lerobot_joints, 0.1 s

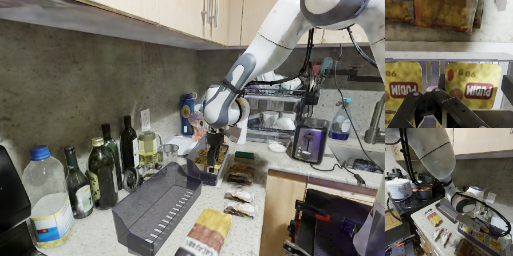R joints -8 27 -5 -124 5 151 -33, 549 -130 55, 0 1 -100, -26 97 1, 72. Camera 200 578 487, 52 -80 -31, -84 -55 1
{"j1.pos": -8.1, "j2.pos": 26.7, "j3.pos": -5.2, "j4.pos": -123.8, "j5.pos": 5.0, "j6.pos": 150.5, "j7.pos": -33.2, "grip.pos": 83}

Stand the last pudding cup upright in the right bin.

{"j1.pos": -8.0, "j2.pos": 26.0, "j3.pos": -5.3, "j4.pos": -124.6, "j5.pos": 4.9, "j6.pos": 150.8, "j7.pos": -33.1, "grip.pos": 83}
